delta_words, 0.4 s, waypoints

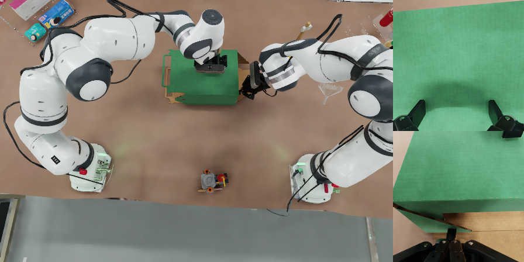R 226 1069 495, -60 80 0, 2 1 100, 0. L 76 989 578, 5 100 2, -100 5 4, 91. Camera 1114, 1 96 26, 100 -1 0

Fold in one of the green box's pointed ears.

R right 48 up 41 away 50 tipright 5 open 1 L left 17 down 24 near 3 tipnear 1 ccw 1 tipleft 2
